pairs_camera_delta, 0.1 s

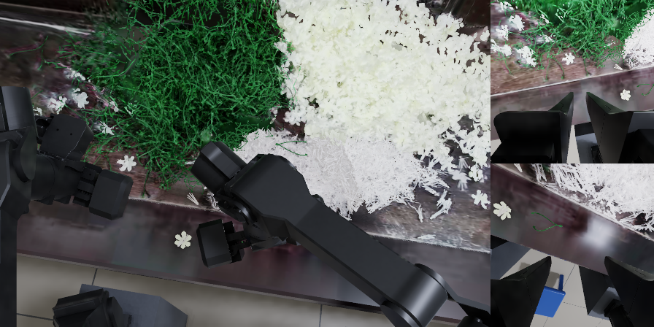R 30 124 720, 4 39 92, 97 -24 6, 67. L -242 26 706, 13 6 99, 94 30 -14, 16. Camera 817, 0 -38 -92

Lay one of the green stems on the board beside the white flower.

done
